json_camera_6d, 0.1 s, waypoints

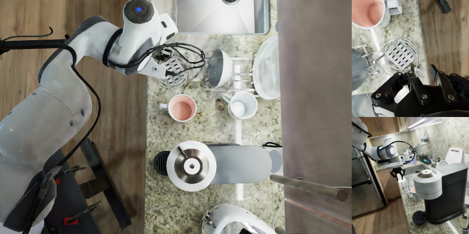R -80 -200 1020, 0 13 99, -97 -23 3, 40. Camera 1132, 1 -12 -99
{"arm": {"position": [-0.080, -0.200, 1.020], "rotation": [-0.237, 0.963, -0.125, -0.972, -0.235, 0.032], "gripper": 0.040}}

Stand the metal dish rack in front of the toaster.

{"arm": {"position": [-0.076, -0.202, 1.029], "rotation": [-0.254, 0.960, -0.120, -0.967, -0.253, 0.025], "gripper": 0.041}}
